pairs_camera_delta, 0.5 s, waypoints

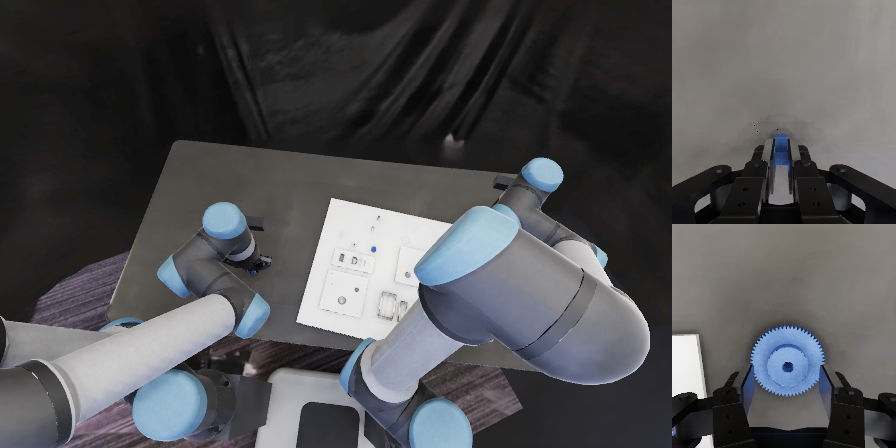R 427 22 997, -1 44 90, 96 25 -11, 45. L -225 118 952, -2 44 90, 100 9 -3, 9. Camera 951, 2 -44 -90

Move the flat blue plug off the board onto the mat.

R: position x=+0 y=+0 z=+0 rotation rx=+0.0 ry=+0.1 rz=+0.0 grip=+1 | L: position x=+0 y=+2 z=+6 rotation rx=+0.1 ry=+0.0 rz=+0.0 grip=-7
